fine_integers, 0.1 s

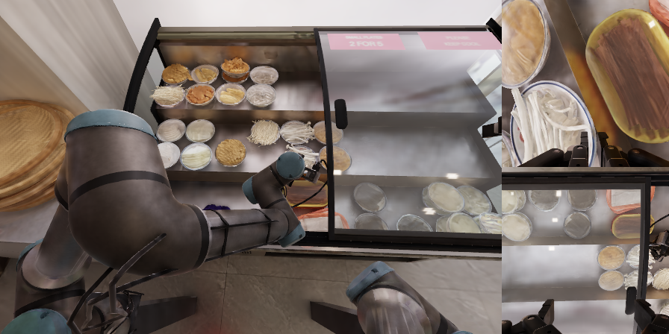R 373 -467 492, 47 2 -89, 0 100 2, 88. L 535 -168 36, 42 -20 -88, -80 38 -47, 13. Camera 115 -20 798, 49 4 -87, 4 -100 -2
37349,-46706,49223,102,26577,247,8757,53540,-16810,3634,-15021,23884,-5972,1313

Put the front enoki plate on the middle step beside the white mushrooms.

37350,-46708,49226,102,26577,247,8760,53147,-16579,4156,-15020,23891,-5943,2150
